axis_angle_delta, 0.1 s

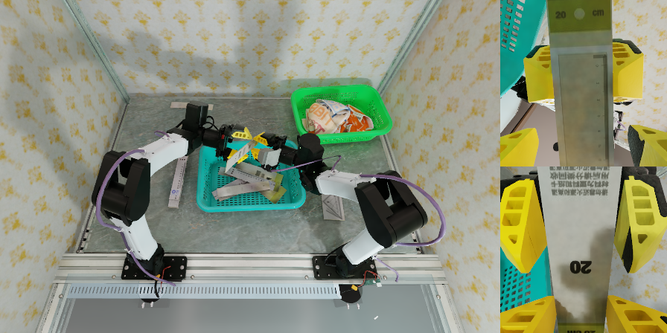R 346 -19 195, 43 90 -7, 52 -19 83, 34. L 326 11 213, -22 -97 -10, 51 -20 83, 60. Camera -112 3 855, 50 -1 -87, 0 -100 0

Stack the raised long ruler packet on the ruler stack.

right position: 0.0 0.0 0.0; gripper: 2.9
left position: 0.2 0.0 -0.1; rotation: 0.27 0.96 0.03 0.7; gripper: 5.9
